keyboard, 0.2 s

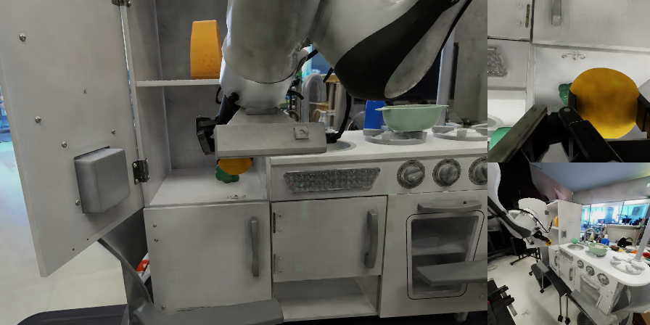R -21 121 548, -19 70 69, -97 -3 -24, 51. Camera 231, -1 24 97, 100 4 0

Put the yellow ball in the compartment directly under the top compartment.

> a13 f9 w12 i1 x40
